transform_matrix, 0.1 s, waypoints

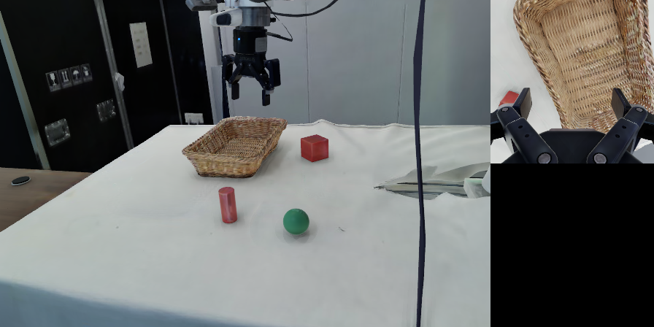R 526 -157 153, 9 1 -100, 92 -38 8, 88. Camera 268 663 352, 30 -87 -38, -95 -29 -9
matrix: 0.373 0.923 0.089 0.526 0.927 -0.375 0.006 -0.157 0.039 0.081 -0.996 0.153; gripper: 0.088

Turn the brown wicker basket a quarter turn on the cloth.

matrix: 0.089 0.989 0.117 0.488 0.996 -0.089 -0.003 -0.179 0.007 0.117 -0.993 0.119
